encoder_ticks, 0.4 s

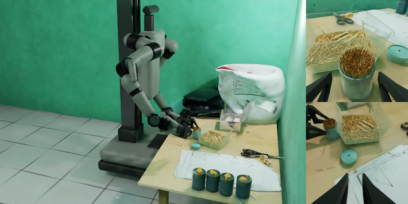R joints 11 85 -25 -94 39 -36 -46, 362 -310 138, 34 79 -52, 92 -39 0, 19. L joints 39 13 -28 -92 -20 -24 5, 346 -63 45, 87 -45 -20, -46 -89 -1, 63. Torso joints 298. Base. Camera 684 -1748 848, -32 88 -34, 94 34 0
2178,3020,1762,975,2495,1638,1522,19,2495,2200,1731,1007,1819,1778,2111,63,298,0,0,2048

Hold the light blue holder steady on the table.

2178,3020,1763,975,2495,1638,1522,19,2480,2186,1730,1031,1820,1778,2112,64,298,0,0,2048
